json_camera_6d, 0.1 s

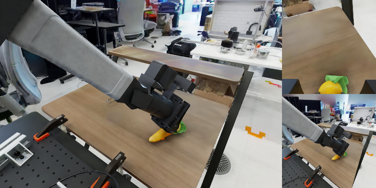R 99 108 524, 63 33 71, 56 44 -70, 31. Camera 394, -1 -84 -54
{"arm": {"position": [0.099, 0.108, 0.524], "rotation": [0.546, -0.832, -0.094, 0.557, 0.445, -0.701], "gripper": 0.031}}

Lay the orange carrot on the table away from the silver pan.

{"arm": {"position": [0.099, 0.105, 0.522], "rotation": [0.542, -0.835, -0.093, 0.563, 0.443, -0.698], "gripper": 0.014}}
